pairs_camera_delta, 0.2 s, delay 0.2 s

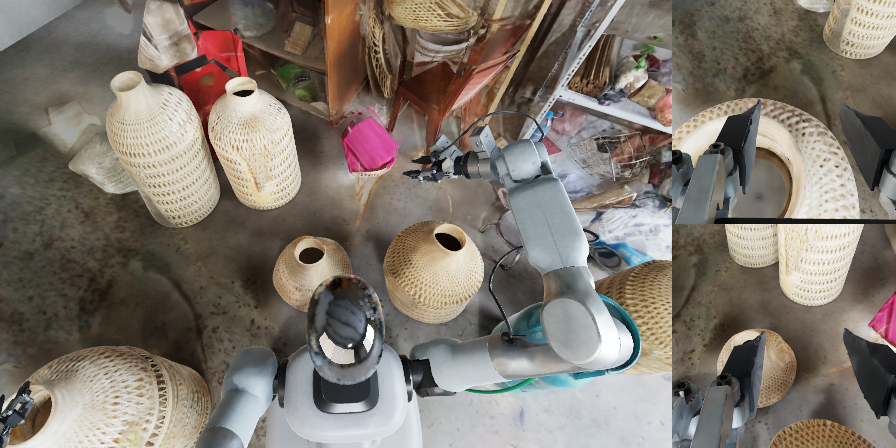R 209 -159 939, -64 -9 77, 58 -71 40, 49. L -713 372 743, -44 -27 86, 83 -49 27, 50. Camera 1651, -1 -49 -87

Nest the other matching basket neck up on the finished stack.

R: position x=+0 y=+0 z=+0 rotation rx=+0.0 ry=+0.0 rz=+0.0 grip=+1 | L: position x=-1 y=-2 z=-1 rotation rx=+0.0 ry=-0.1 rz=+0.0 grip=+1
